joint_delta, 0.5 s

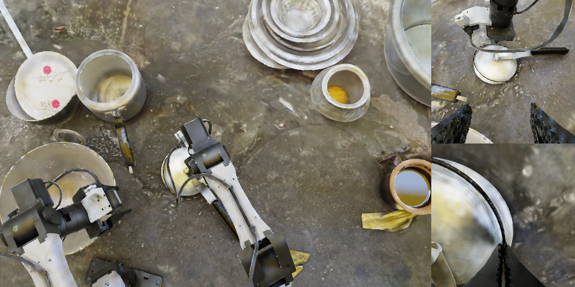R joints 42 133 114 -59 1 -11, 374 103 44, 16 12 -98, 79 -62 5, 4. L joints 46 66 63 -89 51 93, 199 251 217, 53 -56 -64, -73 -69 0, 58. Camera 186 22 1095, 22 6 -97, 26 -97 0

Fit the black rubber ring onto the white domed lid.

R487540569438466482496 L500500500500500500501
